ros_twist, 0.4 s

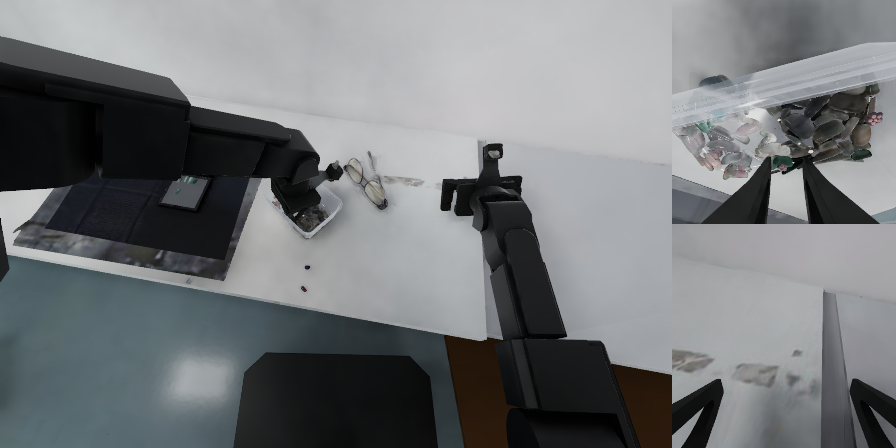R 601 -266 60, 82 -8 -56, -1 -99 14, 99. L 539 115 22, -10 14 -98, -85 -53 1, 25. Base. Camera 217 25 580, 47 -1 -88, 2 -100 2

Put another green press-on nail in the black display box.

right_twist: {linear: {x: 0.000, y: 0.000, z: 0.000}, angular: {x: 0.00, y: 0.00, z: 0.00}}
right_gripper: {position: 0.099}
left_twist: {linear: {x: 0.012, y: 0.000, z: 0.011}, angular: {x: 0.01, y: -0.02, z: 0.01}}
left_gripper: {position: 0.022}
cmd_vel: {linear: {x: 0.000, y: 0.000}, angular: {z: 0.000}}
